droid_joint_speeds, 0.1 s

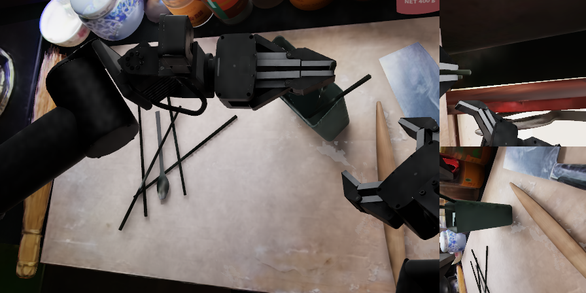R joints 39 -15 1 -148 -162 -47 -47, 281 -156 174, 54 54 -64, -71 70 -1, 81. L joints -28 33 -61 -96 27 -3 -36, 365 -96 229, 2 -98 -18, -99 0 -11, 6. Camera 144 -195 735, 23 39 -89, 9 -92 -37

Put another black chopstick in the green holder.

[0.00, 0.00, 0.00, 0.00, 0.00, 0.00, 0.00, 0.23, 0.02, -0.01, 0.01, 0.02, 0.02, -0.03, 0.00, 0.81]
